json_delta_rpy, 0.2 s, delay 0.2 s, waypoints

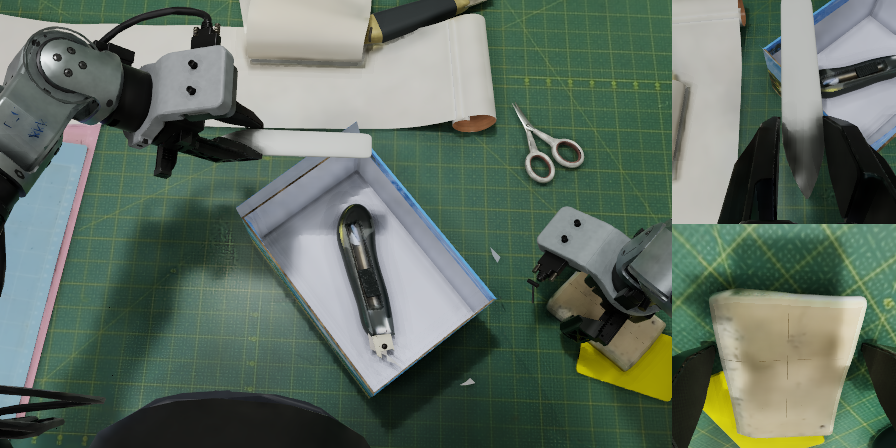R 236 -288 14, -1 0 -100, 75 -66 -1, 81. L 346 60 152, 1 -75 -66, -100 2 -4, 23. Camera 110 -22 695, 28 1 -96, 3 -100 0

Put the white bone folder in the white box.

{"right": {"position": {"x": -0.3, "y": -0.1, "z": 0.5}, "rotation": {"roll": -0.2, "pitch": 0.4, "yaw": -0.6}, "grip": 1.00}, "left": {"position": {"x": -57.8, "y": -57.2, "z": -8.0}, "rotation": {"roll": 15.9, "pitch": 1.4, "yaw": -24.1}, "grip": 0.14}}
